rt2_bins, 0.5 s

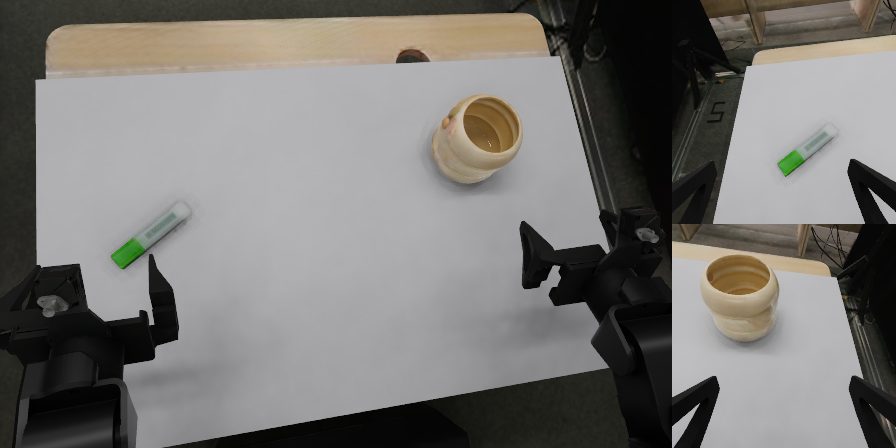R 603 -272 117, 83 -8 -55, 0 -99 14, 99. L 614 261 131, 85 8 -53, 0 -99 -14, 99. Base. Camera 537 96 609, 20 -17 -97, -15 -98 14

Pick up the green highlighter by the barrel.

0 128 128 128 128 128 128 1 128 128 128 128 128 128 2 148 128 128
